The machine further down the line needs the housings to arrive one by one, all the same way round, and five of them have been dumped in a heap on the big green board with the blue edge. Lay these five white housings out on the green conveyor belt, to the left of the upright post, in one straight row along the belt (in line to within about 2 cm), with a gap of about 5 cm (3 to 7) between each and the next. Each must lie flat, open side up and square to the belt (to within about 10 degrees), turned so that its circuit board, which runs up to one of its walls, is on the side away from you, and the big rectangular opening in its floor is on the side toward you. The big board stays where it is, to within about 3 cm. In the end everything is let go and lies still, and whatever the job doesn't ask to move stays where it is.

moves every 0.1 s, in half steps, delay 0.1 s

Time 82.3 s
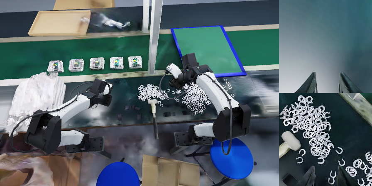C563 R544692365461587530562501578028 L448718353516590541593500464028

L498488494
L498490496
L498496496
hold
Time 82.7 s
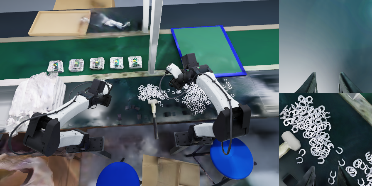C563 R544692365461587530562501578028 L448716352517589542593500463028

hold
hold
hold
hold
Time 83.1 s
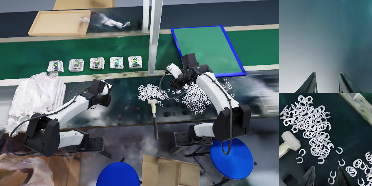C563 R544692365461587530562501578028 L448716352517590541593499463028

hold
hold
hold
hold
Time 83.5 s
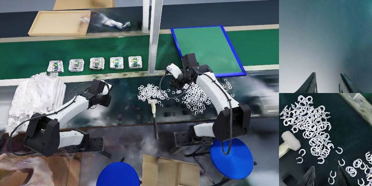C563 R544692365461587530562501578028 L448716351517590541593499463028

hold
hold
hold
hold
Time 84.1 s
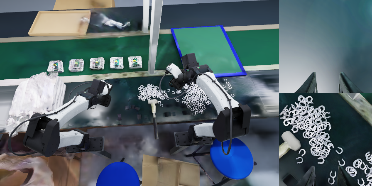C563 R544692365461587530562501578028 L448716351517590541593499463028

done
